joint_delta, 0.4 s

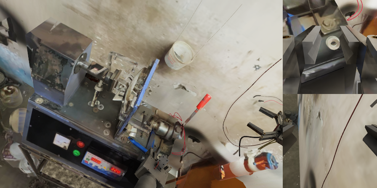R joints 14 -80 -70 -124 31 -15 -18, 250 -475 133, 92 0 -38, 14 -94 32, 82. L joints 33 77 -12 -84 -55 37 -3, 374 -53 40, 11 -74 -66, -99 -14 -1, 25. Camera 421 314 745, 22 -54 -81, -61 -72 31

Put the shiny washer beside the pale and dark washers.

L529419453443530486479495
